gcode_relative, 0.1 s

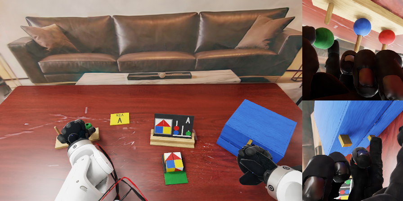R 409 -356 101, 19 -68 -71, -91 -39 13, 25, tips -52 -138 167, -25 -167 160, -30 -151 102, -14 -149 95, -3 -130 70. L 592 260 67, 80 -19 -57, 34 92 17, 27, tips -25 136 201, -10 163 190, -1 133 118, 2 131 100, 14 126 83. Camera 165 -9 616, 73 1 -68, 1 -100 0

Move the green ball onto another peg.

T1 G91 G1 X0.0 Y0.0 Z0.0 A0.0 B0.0 C0.0 S28.2
T2 G91 G1 X0.1 Y-0.4 Z-3.2 A0.0 B0.0 C0.0 S10.0
